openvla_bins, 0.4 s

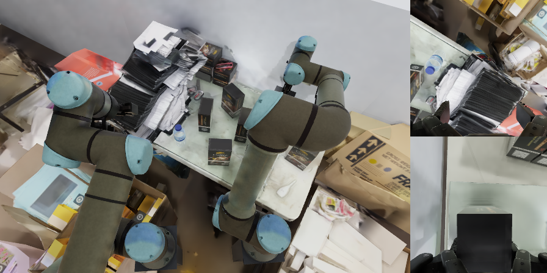R 389 -200 1170, 0 51 86, -47 76 -45, 60. L -285 -75 776, -5 6 100, -100 5 -5, 87. Camera 1041, 0 -51 -86

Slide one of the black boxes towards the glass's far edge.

130 126 129 128 130 131 174 128 128 128 128 128 128 254
